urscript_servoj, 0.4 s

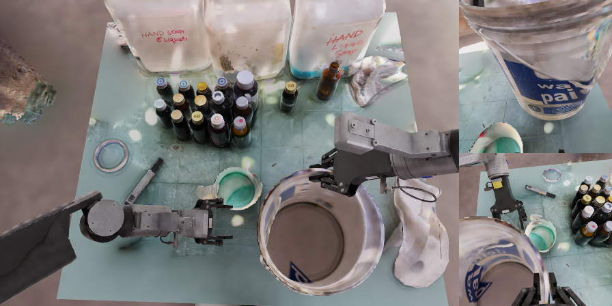R joints 58 76 -54 -122 52 40 54, 324 -99 274, 6 71 -70, 99 -12 -3, 12. L joints -52 80 89 -127 -31 6 -30, 261 73 125, 10 -75 -65, -99 2 -17, 55. Camera 149 7 853, 35 8 -94, 2 -100 -8
servoj([1.0088, 1.3208, -0.9484, -2.1332, 0.9144, 0.6908, 0.9431]) # right
rq_move(212) # right
servoj([-0.9134, 1.3880, 1.5450, -2.2236, -0.5461, 0.1116, -0.5217]) # left
rq_move(56) # left

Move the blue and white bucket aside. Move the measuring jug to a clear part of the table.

servoj([0.9886, 1.2836, -0.9806, -2.1304, 0.8759, 0.6692, 0.9496]) # right
rq_move(255) # right
servoj([-0.8348, 1.4362, 1.5962, -2.1414, -0.5878, -0.1621, -0.5308]) # left
rq_move(23) # left
